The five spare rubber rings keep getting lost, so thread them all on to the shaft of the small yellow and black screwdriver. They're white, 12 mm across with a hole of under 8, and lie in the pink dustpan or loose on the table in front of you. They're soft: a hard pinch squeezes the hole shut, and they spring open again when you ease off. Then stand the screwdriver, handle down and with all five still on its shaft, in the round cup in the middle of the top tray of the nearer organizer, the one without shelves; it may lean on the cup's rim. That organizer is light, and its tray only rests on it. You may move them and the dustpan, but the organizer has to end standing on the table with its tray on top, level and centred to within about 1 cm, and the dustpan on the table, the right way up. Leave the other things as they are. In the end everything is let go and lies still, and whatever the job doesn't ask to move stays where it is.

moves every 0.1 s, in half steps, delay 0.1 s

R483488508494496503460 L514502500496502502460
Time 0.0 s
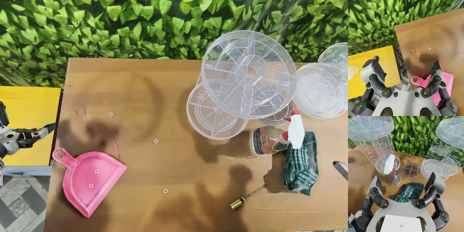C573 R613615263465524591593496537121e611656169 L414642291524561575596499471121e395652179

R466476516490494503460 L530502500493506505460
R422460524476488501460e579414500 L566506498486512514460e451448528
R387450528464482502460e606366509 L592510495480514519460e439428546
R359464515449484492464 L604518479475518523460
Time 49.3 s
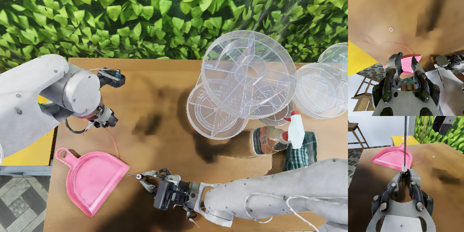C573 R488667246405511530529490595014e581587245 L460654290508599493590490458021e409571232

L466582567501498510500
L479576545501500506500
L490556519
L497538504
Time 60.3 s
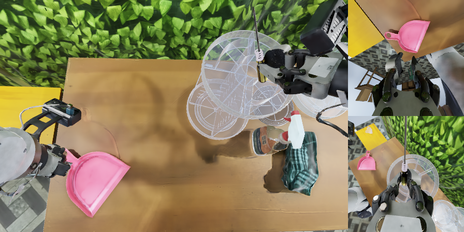C573 R550583299432551553558493581014e605546195 L442630257502600494591496458021e393550199

R533508522496508502490 L500500500
R515506510
R506502503e513512505 Le513484494
Re512510503 Le513484494
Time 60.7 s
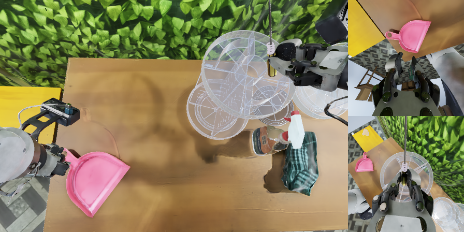C573 R555584303434551555562496578014e606548197 L441630257502600494591496458021e395549198

hold
hold
hold
R497500504
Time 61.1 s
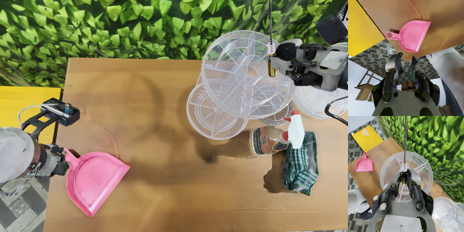C573 R555584303434551555562496578014e607549198 L441630257501600494591496458021e396547197

R491500511
R482504520
R475508527
R477518525e497512529
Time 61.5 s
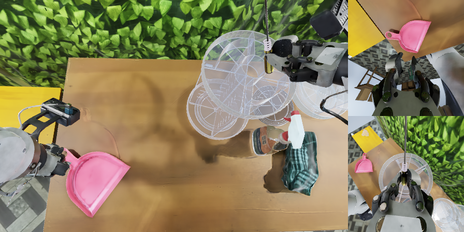C573 R553584306434551555562496578014e606549200 L441630257501600494591496458021e396547197

R482526518e505516526
R489532509
R493534505
R496528502
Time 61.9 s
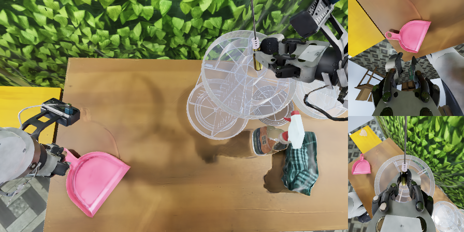C573 R550589309434551555562496578014e606551204 L441630257501600494591496458021e396547197

R500522500
R500514500
R500510500
R500506500500500500514
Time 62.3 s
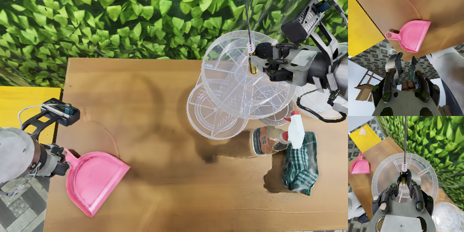C573 R549593309434551555562496578014e606552205 L441630257501600494591496458021e396547197

R502504500500500500513
R502502500500500500510
hold
hold
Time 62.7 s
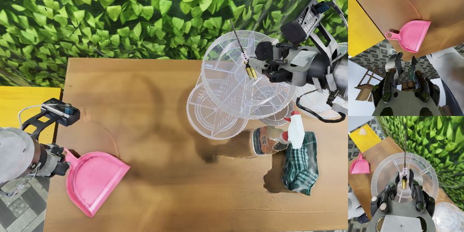C573 R549593309434551555562496578025e606552205 L441630257501600494591496458021e396547197

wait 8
R502498498
R505494495
R515484488
R520478483
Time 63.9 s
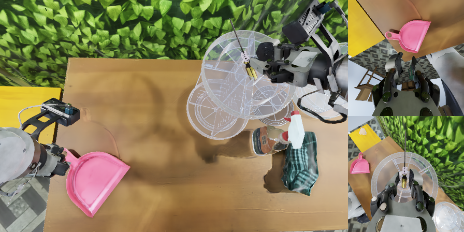C573 R550593309434551555562496578025e607552204 L441630257501600494591496458021e396547197

R533466474
R542460465
R557448455
R566444448e548528446
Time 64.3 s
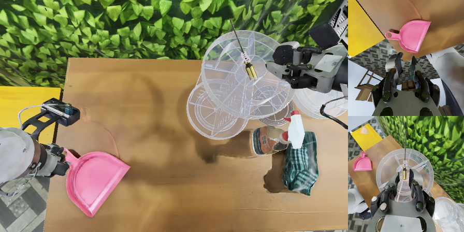C573 R557587303434551555562496578025e611552198 L441630257501600494591496458021e396547197

R568442449e548534450
R563440452
R546452464
R533466476
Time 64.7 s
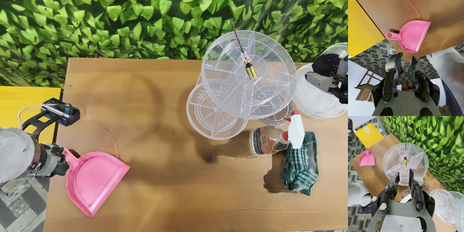C573 R571577292434551555562496578025e618557188 L441630257501600494591496458021e396547197

R515484488e513516492
R506492497e510514501
R500496500
hold
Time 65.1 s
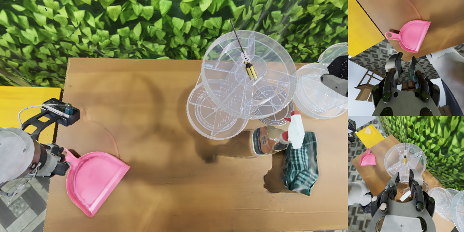C573 R573575291434551555562496578025e620559187 L441630257501600494591496458021e396547197

hold
hold
hold
hold
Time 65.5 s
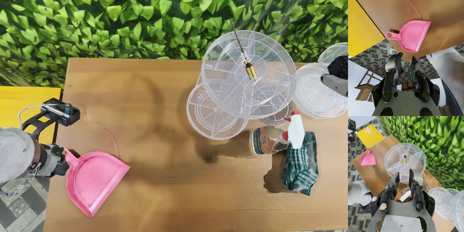C573 R573575290434551555562496578025e620559187 L441630257501600494591496458021e396547197

hold
hold
hold
hold
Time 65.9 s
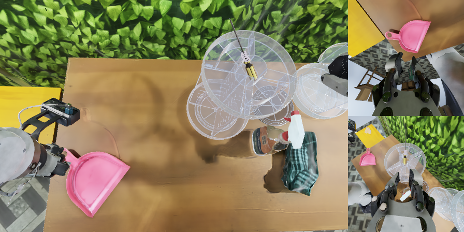C573 R573575291434551555562496578025e620559187 L441630257501600494591496458021e396547197

hold
hold
hold
hold
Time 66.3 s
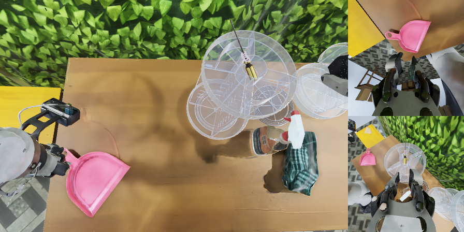C573 R573575291434551555562496578025e620559187 L441630257501600494591496458021e396547197

done
